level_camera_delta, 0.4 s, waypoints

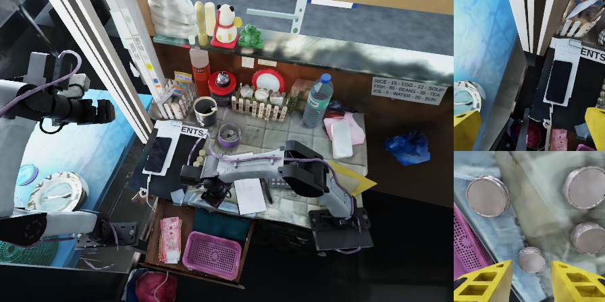R -49 846 265, 1 100 -1, 53 0 85, 33. L -398 542 413, -5 87 49, 100 0 9, 94. Camera 870, -2 88 48, 100 2 0

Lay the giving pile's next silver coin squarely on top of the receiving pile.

R501505500500500499501 L500500500500500500501
